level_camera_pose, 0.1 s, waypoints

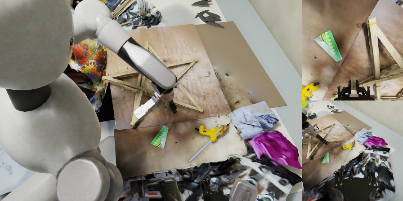R 201 628 74, 35 60 72, 90 0 -44, 69. L 87 852 457, 14 98 12, -60 -1 80, 16. Camera 911, 0 87 50, 100 0 0
R550657269535560572590500456069 L522713364514598512440499580016

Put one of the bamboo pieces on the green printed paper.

L511714337518598507467499594010
